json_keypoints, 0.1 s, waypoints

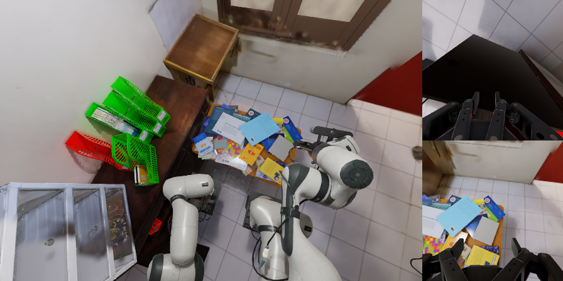R 348 -278 399, 49 -1 -87, 0 -100 2, 89. L -637 235 -20, 37 18 -91, -45 90 -1, 35. Camera 67 1 1128, 24 22 -95, 29 -95 -15
{"right": {"points": [289.8, -276.6, 503.6, 348.1, -223.8, 397.8, 348.3, -333.0, 399.8]}, "left": {"points": [-681.2, 214.1, 89.7, -649.6, 259.9, -20.2, -625.0, 210.4, -19.8]}}

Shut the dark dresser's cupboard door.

{"left": {"points": [-677.8, 215.0, 52.1, -646.8, 261.6, -57.6, -622.0, 212.3, -57.7]}}
